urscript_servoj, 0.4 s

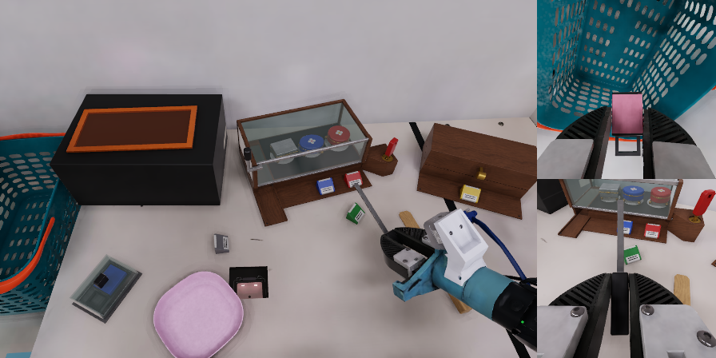R joints -19 69 -6 -68 -41 35, 271 -219 220, 77 40 -50, 46 -89 0, 18. L joints 29 106 -89 1 54 3, 399 523 267, 34 22 -91, -44 90 5, 33. Camera -15 15 752, 63 -4 -77, -6 -100 0
servoj([-0.3348, 1.1981, -0.1133, -1.1870, -0.7241, 0.6163]) # right
rq_move(207) # right
servoj([0.5072, 1.8484, -1.5565, 0.0192, 0.9338, 0.0606]) # left
rq_move(166) # left

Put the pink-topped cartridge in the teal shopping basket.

rq_move(255) # right
servoj([0.5506, 2.0973, -1.4680, -0.0205, 0.5896, 0.0084]) # left
rq_move(255) # left
